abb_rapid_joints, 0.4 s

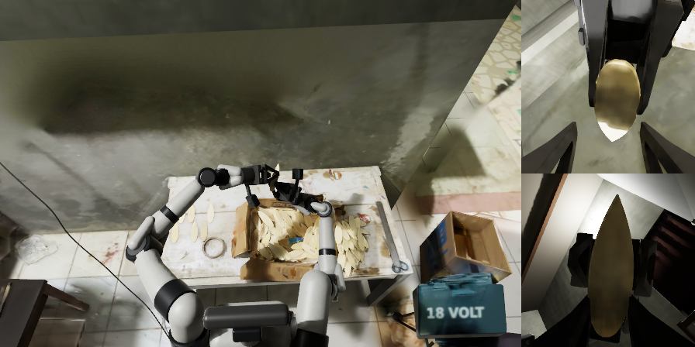R joints -9 14 7 -94 85 69 -67, 484 -94 375, 7 67 74, 51 61 -61, 29. L joints -62 33 -44 -96 -55 -42 -14, 509 -90 402, 30 -85 -44, 44 53 -73, 52. Camera -128 -41 1332, 57 -1 -82, -4 -100 -2
T_ROB_R: MoveAbsJ [-9.4,14.4,7.4,-93.8,85.0,68.5,-66.6], vmax, fine, tool0;
T_ROB_R: g_MoveTo 28.8;
T_ROB_L: MoveAbsJ [-61.5,33.3,-44.5,-96.2,-55.3,-41.5,-13.9], vmax, fine, tool0;
T_ROB_L: g_MoveTo 51.6;

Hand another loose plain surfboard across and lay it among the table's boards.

T_ROB_R: g_MoveTo 25.2;
T_ROB_L: MoveAbsJ [-61.3,31.6,-45.1,-95.2,-56.6,-40.8,-14.6], vmax, fine, tool0;
T_ROB_L: g_MoveTo 52.3;
